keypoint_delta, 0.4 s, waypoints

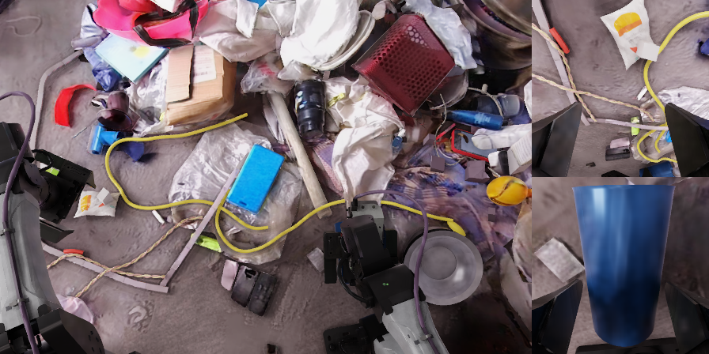R 181 1006 124, -1 91 42, 100 -1 3, 86. L -356 895 219, -11 98 16, 40 -11 91, 86. Camera 1040, 0 96 30, 100 0 0

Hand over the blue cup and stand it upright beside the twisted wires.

R500500502535500499459502498 L514487501503514477480490477
